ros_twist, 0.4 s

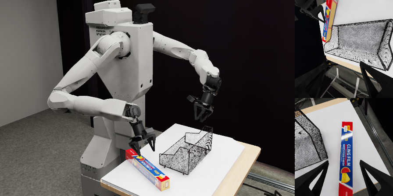R 411 -483 114, 52 -24 -82, -43 -90 -1, 85. L 597 -245 242, -15 -47 -87, 6 87 -49, 88. Base. Camera 1044 -1599 871, -46 82 -34, 87 49 0

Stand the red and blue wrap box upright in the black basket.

right_twist: {linear: {x: -0.011, y: -0.012, z: -0.023}, angular: {x: 0.02, y: 0.02, z: -0.08}}
right_gripper: {position: 0.086}
left_twist: {linear: {x: -0.001, y: -0.030, z: 0.003}, angular: {x: -0.08, y: -0.02, z: 0.00}}
left_gripper: {position: 0.090}
cmd_vel: {linear: {x: 0.000, y: 0.000}, angular: {z: 0.000}}
